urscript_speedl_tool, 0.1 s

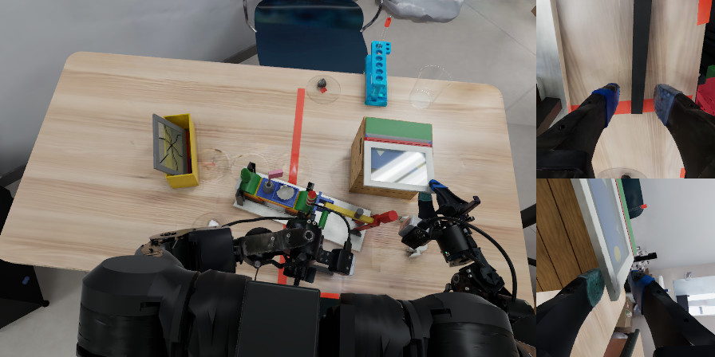R 314 703 274, -17 20 96, 27 -93 24, 21. L 73 828 151, 9 100 0, -27 2 -96, 30. Camera 863, 0 92 39, 100 0 0

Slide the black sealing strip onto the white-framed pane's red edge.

speedl(in_tool([0.022, 0.007, -0.002, 0.00, 0.00, 0.00]), a=5) # right
rq_move(201) # right
speedl(in_tool([-0.004, 0.011, 0.019, -0.02, -0.02, -0.01]), a=5) # left
rq_move(172) # left
